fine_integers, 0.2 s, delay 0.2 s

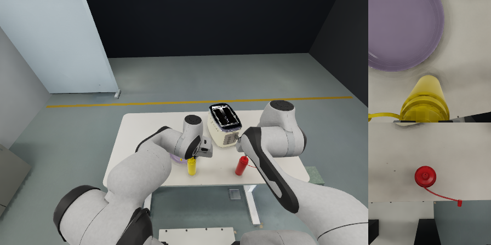R 328 -246 313, 1 -3 -100, 0 -100 3, 78. L 398 34 174, 0 0 -100, -17 -99 0, 16. Camera -83 61 961, 68 2 -74, 0 -100 -2
32787,-24558,31254,31097,76,167,7800,39845,3428,17421,31266,-2601,27,1570

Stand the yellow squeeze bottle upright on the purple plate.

32785,-24558,31250,31097,75,165,7800,39939,3367,22164,31263,-2613,-58,0
